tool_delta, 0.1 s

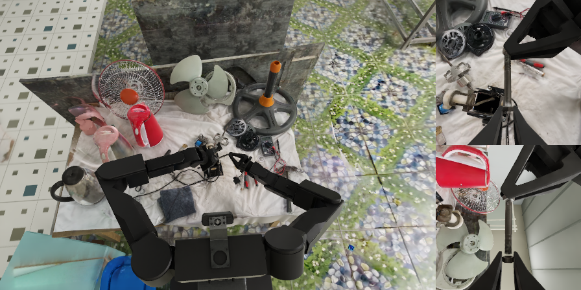R 50 1120 569, -83 -18 53, 9 -98 -19, 12. L -25 1114 545, 56 76 32, 39 9 -92, 11. Camera 1385, -1 87 49, 100 1 0

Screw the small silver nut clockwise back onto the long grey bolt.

R500500500500500500488 L504500504500500499489
